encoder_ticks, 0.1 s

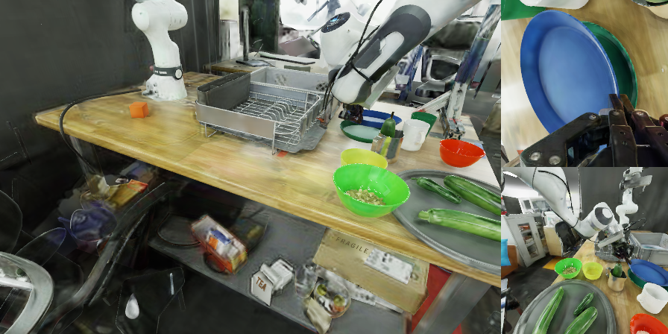R joints 24 63 -36 -79 -8 140 -1, 751 -138 86, 9 -58 -81, -16 79 -59, 4. Camera 193 541 407, 75 -39 -54, -45 -89 2
2323,2764,1638,1146,1962,3639,2038,4

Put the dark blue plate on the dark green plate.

2313,2789,1635,1177,1963,3653,2041,0
